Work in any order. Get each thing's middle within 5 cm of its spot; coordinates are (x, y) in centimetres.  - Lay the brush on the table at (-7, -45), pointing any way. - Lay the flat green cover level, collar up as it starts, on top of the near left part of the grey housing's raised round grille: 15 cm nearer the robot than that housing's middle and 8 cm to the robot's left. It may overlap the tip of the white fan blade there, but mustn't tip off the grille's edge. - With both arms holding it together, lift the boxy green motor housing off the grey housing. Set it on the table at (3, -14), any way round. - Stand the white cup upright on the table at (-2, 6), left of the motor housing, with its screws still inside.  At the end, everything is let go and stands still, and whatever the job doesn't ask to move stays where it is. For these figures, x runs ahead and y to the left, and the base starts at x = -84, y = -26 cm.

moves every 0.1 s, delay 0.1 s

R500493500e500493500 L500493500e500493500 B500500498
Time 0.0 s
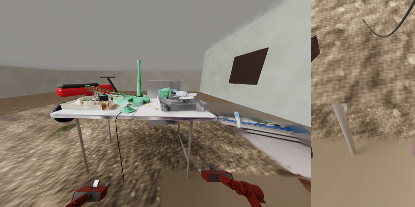C516 R603675382500564577600500500094e608639257 L405692367501565576600500499094e399642241 E500515

R499485500e499486500 L498485501e501486500
R499481501e499482501 L498481502e501482500
R499482501e499482501 L499481501e501482501
R499482500e499482500 L499481501e501482500
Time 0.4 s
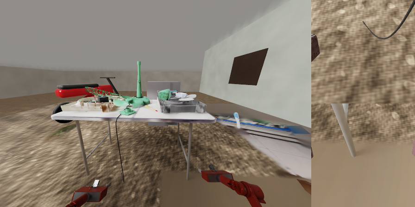C516 R603675382500564577600500500094e608640257 L405692367501566575600500499094e399642241 E500515

R499482500e500482500 L499482501e501483500
R499481501e500482501 L499482501e500483500
R500482501e499482501 L500482501e500483500
R500482500e499482500 L499482501e501482500
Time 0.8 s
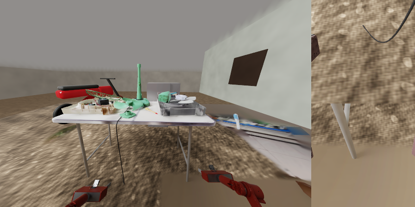C516 R603676382500564577600500500094e608640257 L405692367501566575600499499094e399642241 E500515

R499482500e499482500 L499481501e501482500
R499482500e500482500 L499481501e501482500
R499481500e500482501 L499482501e501483500
R499481501e499483501 L499481501e500483500
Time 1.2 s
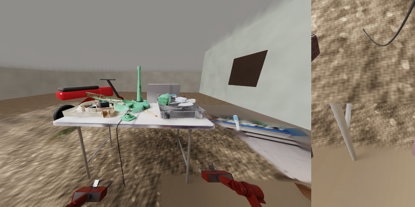C516 R603675382500564577600500500094e608640257 L405692367501566575600499499094e399642241 E500515

R499482501e499482501 L499482500e500482500
R499482500e499482500 L499482501e501482500
R499482500e499482500 L499481501e501482501
R500482500e500482500 L499481501e501483500
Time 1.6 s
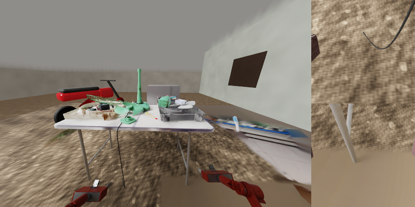C516 R603676382500564577600500500094e608640257 L405692367501566575600499499094e399642241 E500515

R500482500e500482501 L499482501e501483500
R499482501e499482501 L499482501e500482500
R499482501e499482501 L499482501e500482500
R499482500e500482500 L499481501e501483500
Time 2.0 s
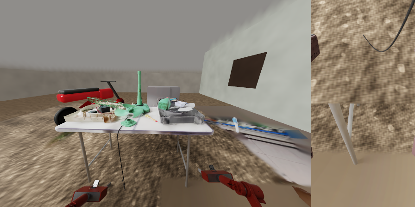C516 R603676382500564577600500500094e608640257 L405692367501566575600499499094e399642241 E500515

R499481500e500483500 L499481501e501483500
R499482500e499482500 L499482501e501482500
R500482500e499482500 L499482501e500482500
R499482501e499482501 L499481500e500482500
